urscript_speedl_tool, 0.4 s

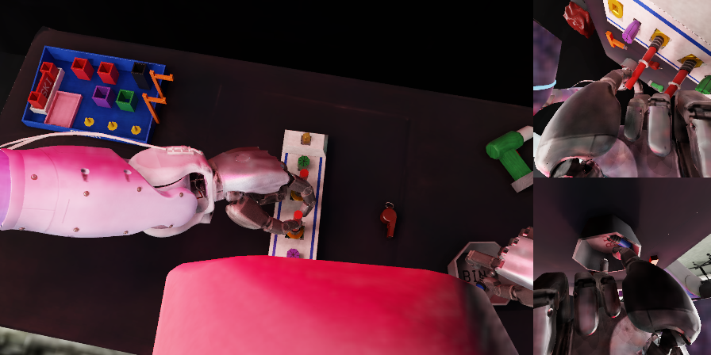R 360 747 100, -19 98 12, 55 20 -81, 20, tips -49 -74 198, -46 -101 197, -28 -75 101, -8 -76 93, 11 -84 84. L 51 660 169, 59 71 -40, 57 -1 82, 11, tips -43 86 191, -43 104 191, -28 79 96, -7 80 91, 13 87 82. Camera 790, 0 94 34, 100 0 0

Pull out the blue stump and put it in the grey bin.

speedl(in_tool([-0.004, -0.015, -0.074, 0.00, 0.00, 0.00]), a=5) # right
rq_move(194) # right
set_thumb([0.000, 0.000, 0.000]) # right
set_index([-0.001, -0.002, 0.001]) # right
set_middle([0.000, 0.000, 0.000]) # right
set_ring([0.000, 0.000, 0.000]) # right
set_little([0.000, 0.000, 0.000]) # right
speedl(in_tool([0.000, 0.000, 0.000, 0.00, 0.00, 0.00]), a=5) # left
rq_move(255) # left
set_thumb([0.000, 0.000, 0.000]) # left
set_index([0.000, 0.000, 0.000]) # left
set_middle([0.000, 0.000, 0.000]) # left
set_ring([0.000, 0.000, 0.000]) # left
set_little([0.000, 0.000, 0.000]) # left
